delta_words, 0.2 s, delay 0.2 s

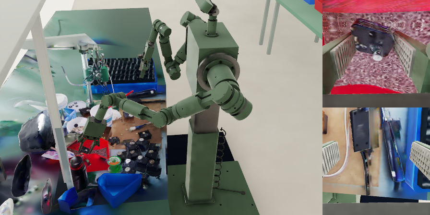R -129 1086 1957, -31 95 -2, -9 -1 100, 85. L -400 1232 1406, -41 91 2, 90 40 19, 47. Base. Head 0 55. Camera 1288, 0 56 83, 100 0 0

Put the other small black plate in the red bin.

R right 0 tipaway 0 L up 1 away 1 open 14 B500500500
